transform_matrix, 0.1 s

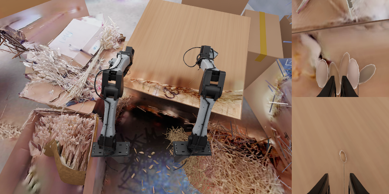R 582 -410 543, 51 -48 -71, -70 -71 -3, 24. L 513 208 521, 20 38 -90, 90 -44 1, 9. Camera -177 44 1455, 47 -1 -88, -1 -100 1
right matrix: 0.494 -0.701 0.515 0.582 -0.512 -0.713 -0.480 -0.410 0.703 -0.027 -0.711 0.543; gripper: 0.024
left matrix: 0.389 0.900 0.198 0.513 0.815 -0.437 0.381 0.208 0.430 0.013 -0.903 0.521; gripper: 0.009

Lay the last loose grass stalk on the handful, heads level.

right matrix: 0.495 -0.700 0.515 0.582 -0.510 -0.714 -0.480 -0.410 0.703 -0.025 -0.710 0.543
left matrix: 0.343 0.883 0.321 0.516 0.820 -0.449 0.356 0.205 0.458 0.141 -0.878 0.589; gripper: 0.008
